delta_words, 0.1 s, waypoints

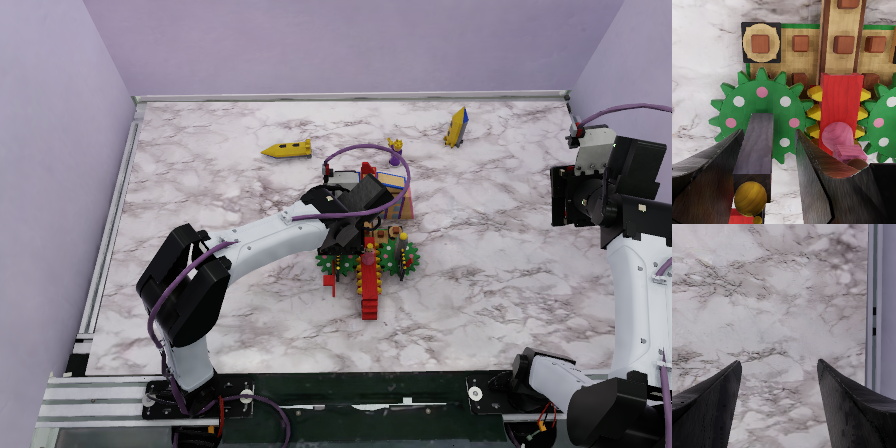R 422 720 451, 11 70 70, 98 -17 2, 56. L 12 861 444, 1 86 50, 100 -2 2, 37. Camera 944, 0 87 50, 100 0 0

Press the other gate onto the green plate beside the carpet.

R right 0 ccw 1 open 1 L left 1 up 11 near 1 tipnear 1 tipleft 1 open 1
